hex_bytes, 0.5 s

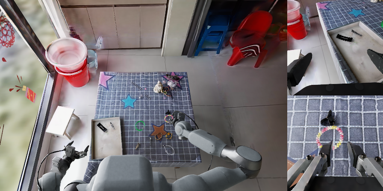R 252 1243 508, 0 85 52, 100 0 0, 32. L -369 1136 295, 23 57 79, 97 -2 -26, 100. Camera 1291, 2 87 50, 100 -2 0

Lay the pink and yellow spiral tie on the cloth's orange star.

86284F83B8198057F5AF0800800800800800800000
